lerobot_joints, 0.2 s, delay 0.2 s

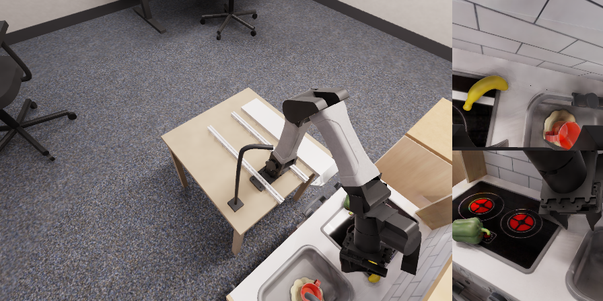R joints -9 90 62 -27 7 -23, 357 -95 49, 54 -21 -82, 12 -94 32, 45. Camera 222 -416 743, -44 35 -83, 62 78 0
{"j1.pos": -9.0, "j2.pos": 90.2, "j3.pos": 61.6, "j4.pos": -26.8, "j5.pos": 6.8, "j6.pos": -23.4, "grip.pos": 61}

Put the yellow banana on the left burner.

{"j1.pos": -0.9, "j2.pos": 88.3, "j3.pos": 58.1, "j4.pos": -19.7, "j5.pos": 18.4, "j6.pos": 1.5, "grip.pos": 68}
